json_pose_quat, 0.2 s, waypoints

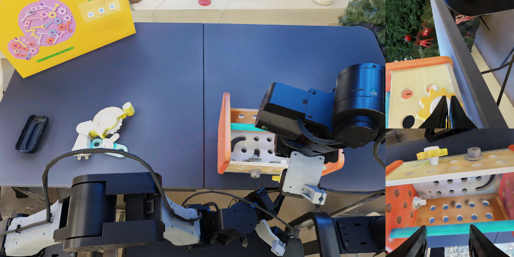R 151 -161 179, 30 -8 -95, 21 98 -1, 43. L 98 -174 29, 47 -86 -19, 4 23 -97, 6. Camera -71 52 670, 48 -3 -88, -4 -100 1
{"right": {"position": [0.151, -0.161, 0.179], "rotation": [0.157, 0.103, 0.982, -0.022], "gripper": 0.043}, "left": {"position": [0.098, -0.174, 0.029], "rotation": [0.201, -0.135, 0.759, -0.604], "gripper": 0.006}}

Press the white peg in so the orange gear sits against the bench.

{"right": {"position": [0.151, -0.162, 0.180], "rotation": [0.158, 0.104, 0.982, -0.018]}, "left": {"position": [0.111, -0.177, 0.044], "rotation": [0.199, -0.130, 0.757, -0.609], "gripper": 0.005}}
